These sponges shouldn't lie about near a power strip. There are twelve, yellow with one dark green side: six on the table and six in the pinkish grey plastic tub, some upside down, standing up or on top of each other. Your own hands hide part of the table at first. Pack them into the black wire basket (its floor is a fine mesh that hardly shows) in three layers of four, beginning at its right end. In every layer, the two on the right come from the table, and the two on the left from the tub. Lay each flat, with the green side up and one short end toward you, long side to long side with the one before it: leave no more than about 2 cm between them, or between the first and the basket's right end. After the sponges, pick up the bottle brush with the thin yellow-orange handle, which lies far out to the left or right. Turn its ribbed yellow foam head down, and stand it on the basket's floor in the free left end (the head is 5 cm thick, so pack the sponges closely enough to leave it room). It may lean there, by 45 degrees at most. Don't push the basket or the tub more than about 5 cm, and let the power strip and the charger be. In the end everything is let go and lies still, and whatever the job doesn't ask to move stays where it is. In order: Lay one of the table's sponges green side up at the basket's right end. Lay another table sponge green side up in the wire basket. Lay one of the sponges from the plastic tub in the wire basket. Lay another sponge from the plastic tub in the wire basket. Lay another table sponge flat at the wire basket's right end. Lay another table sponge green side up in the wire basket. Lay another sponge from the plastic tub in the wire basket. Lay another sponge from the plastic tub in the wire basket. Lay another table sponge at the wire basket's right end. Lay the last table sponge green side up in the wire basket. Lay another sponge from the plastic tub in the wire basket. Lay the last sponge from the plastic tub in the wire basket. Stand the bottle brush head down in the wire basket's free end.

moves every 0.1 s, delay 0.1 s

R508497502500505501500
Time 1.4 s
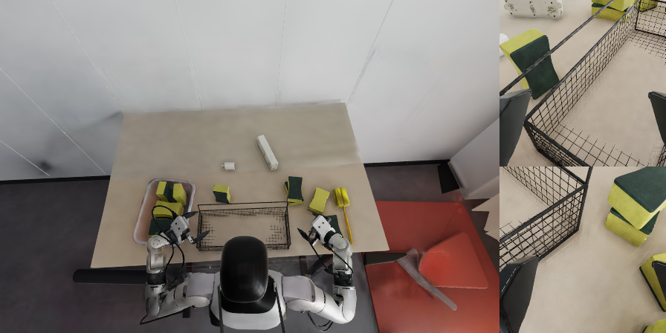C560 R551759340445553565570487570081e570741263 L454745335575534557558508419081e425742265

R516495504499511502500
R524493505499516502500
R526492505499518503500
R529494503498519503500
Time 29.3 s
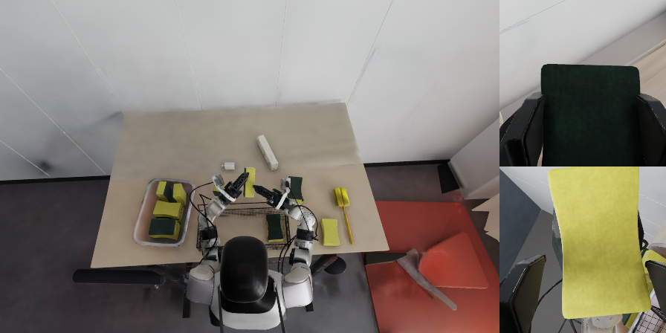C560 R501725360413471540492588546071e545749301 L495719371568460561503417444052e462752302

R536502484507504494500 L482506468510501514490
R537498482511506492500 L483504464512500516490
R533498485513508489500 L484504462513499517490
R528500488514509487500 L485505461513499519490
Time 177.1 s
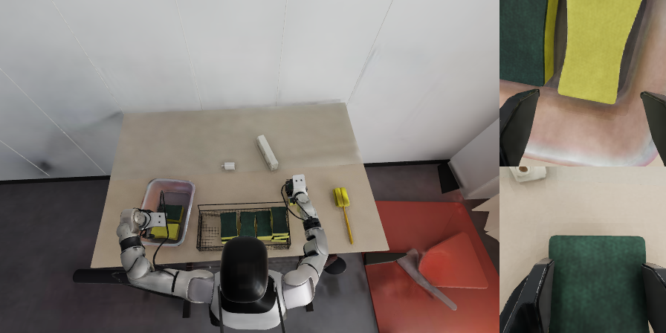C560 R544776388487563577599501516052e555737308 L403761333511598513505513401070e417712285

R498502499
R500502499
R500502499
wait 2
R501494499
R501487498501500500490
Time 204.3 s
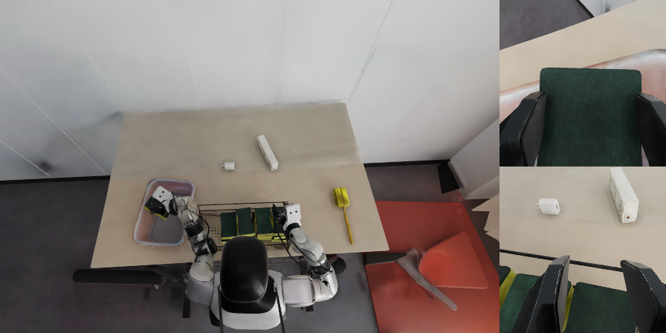C560 R527743352466535587594513531037e563748280 L399751357412538530537513592055e455748307

R547505502497504497500 L499483496503507515490
R547507502497504496500 L499483496504507515490
R547508501497504496500 L500483495504507515490
R548508500496505495500e513483483 L500484495504507515490
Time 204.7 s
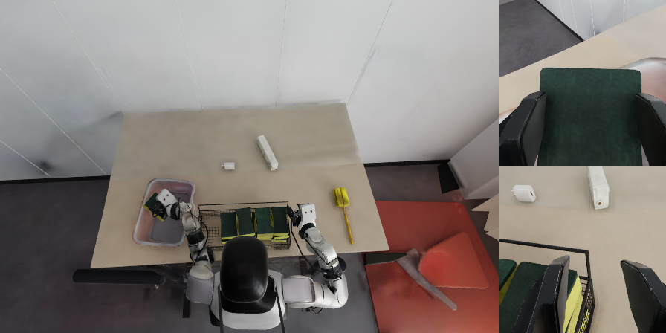C560 R539747351468540586595512529037e568744274 L399749356411525538543518588055e454752302

R548509500496505495500e512482486 L500484494504507514490
R547509499495505495500 L501485493504508514490
R547510498495505496500 L502485492505508514490
R546509497495505495500 L502486492505508514490
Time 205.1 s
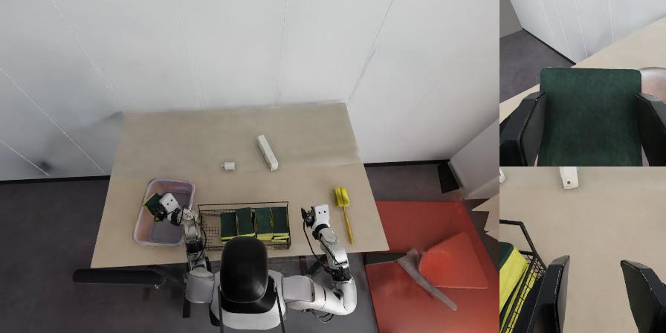C560 R555753350474549583596511524037e572738269 L401747354414510549550524583055e450756293

R547509495495505495500 L503485492505508514490
R547508494495504495500 L503486491505509514490
R546507494495504495500 L503486490505509513490
R546506493495505494500 L503486489506509513490
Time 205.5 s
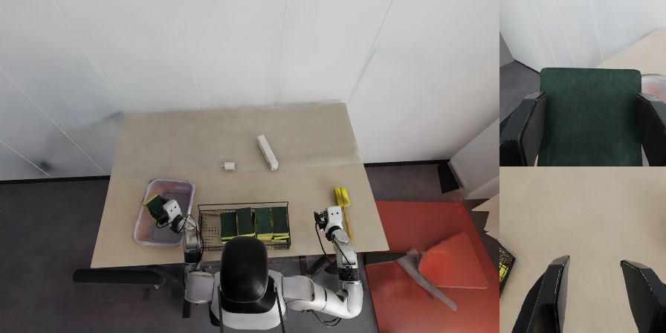C560 R567758349478556580597509521037e574735267 L403745353419498558556528578055e448758284

R547507491495505494500 L504486488506510513490
R543505491495504495500 L503486488506509512490
R543505490495504494500 L505485488506511512490
R543506487494504494500 L505485486506513512490
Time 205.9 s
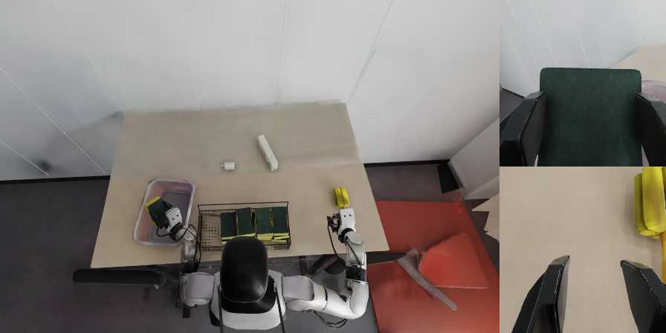C560 R582763345484563576598506516037e576731267 L406744350430485570563533571055e444758273

R537504489495504495500 L504486487506511511490
R538503488495504495500 L506484486507513510490
R540504486494505494500 L506484484506515510490
R531499490497504495500 L501487486504510508490
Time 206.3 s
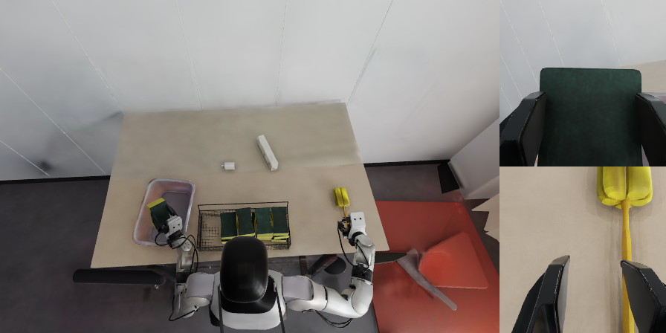C560 R592767341488569571599504513037e576729267 L409742347443476579570536561055e442756265

R518495496499502497500 L502485487505512505490
R509492500 L504486485504516505490
R507492500 L507485482503519503490
R507491501501501497500 L509482484503520501490
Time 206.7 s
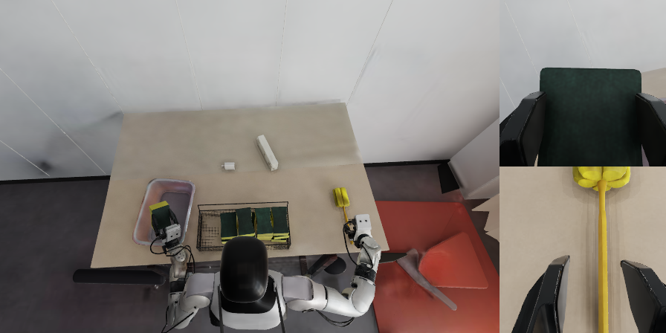C560 R596769339490571569599503511037e577728268 L413740343461471588579538547055e439752257

R506490501501501497500 L510480487502520498490
R505492501 L512477489502520496490
R503495500 L515477493499519494490
R502498500 L517476496498518492490
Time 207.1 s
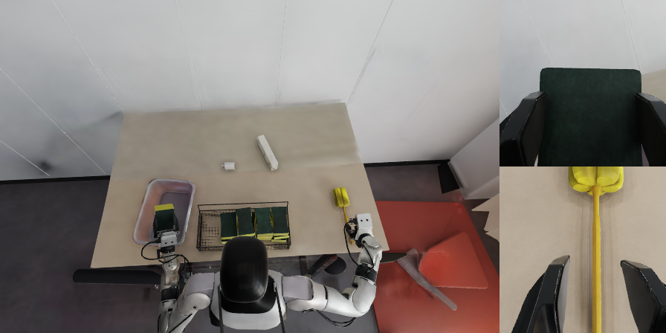C560 R598766339492571570599500511037e577727268 L420736340487474596592532522055e434745251

L520477500495516490490
L521479503492514489490
L526481507490512488490
L529484510489511487490
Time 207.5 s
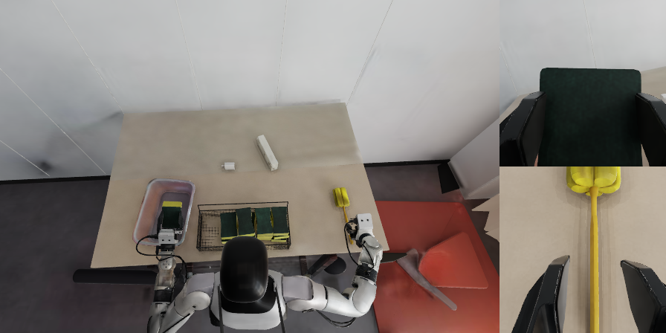C560 R598766339493571570599500510037e577727268 L428731342502482598598521502055e429739250

L532488511487508488490
L533493512486506488490
L523495508490504492490
L522501508490502493490
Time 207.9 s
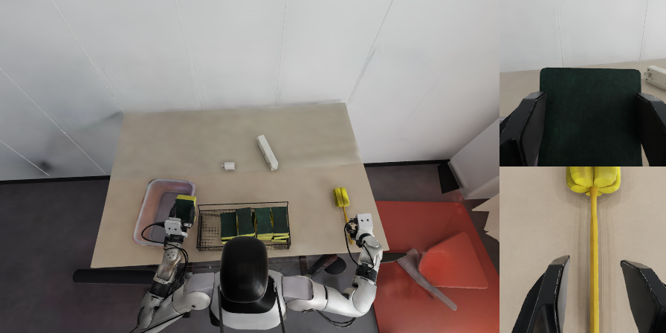C560 R598766339493571570599500510037e577727268 L441728347512497599599503488055e423734258

L526506510489501494490
L527506509490501495490
L525515506488499495490
L525520506487497494490
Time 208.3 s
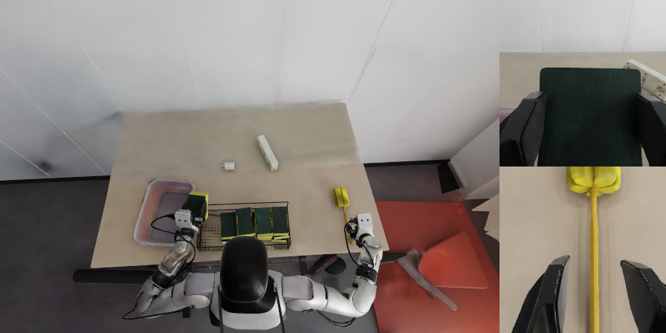C560 R598766339493571570599500510037e577727268 L450729351515506599599494486055e420733267

L520516504489497496490
L517518500490496497490e502502523
L514517498491496498490e504506520
L515513499493496498490
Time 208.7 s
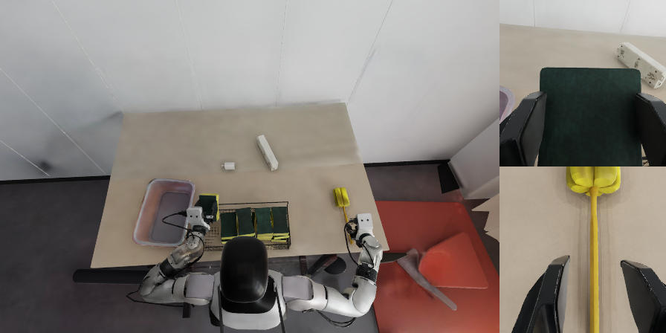C560 R598766339493571570599500510037e577727268 L461735352513518597598486489055e421736278

L509509499495496499490
L507508498496497500490
L505505497497497499490
L505502498499497499490
